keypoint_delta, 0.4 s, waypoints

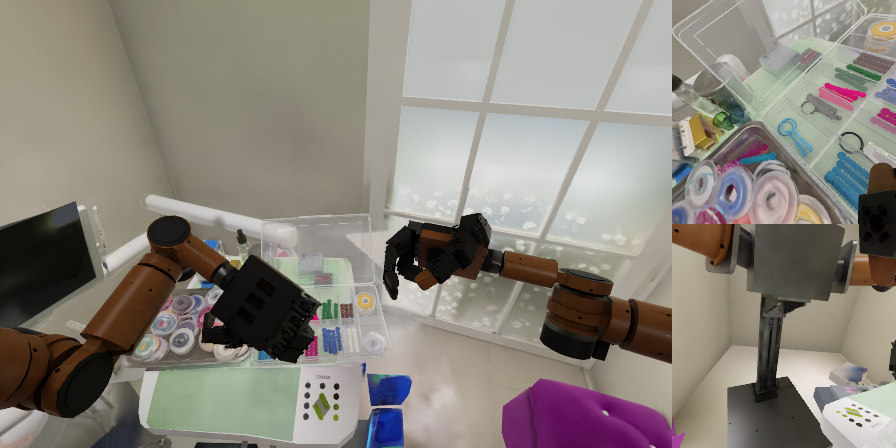R 117 404 397, -50 14 -85, 67 -57 -48, 41, tips -95 -76 147, -97 -117 150, -73 -134 148, -37 -90 43, -19 -109 35. L -116 575 414, 5 88 47, 100 -4 -3, 41, tips -96 76 147, -96 116 150, -73 134 149, -37 91 43, -18 109 36. Base. Camera 689, -1 57 82, 100 1 0

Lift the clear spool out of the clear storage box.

R500500500503497498497502502t500501501i501501500m500501500l500500499 L495504505494501500503500499t500500500i500500500m500500500r500500500 B500500500
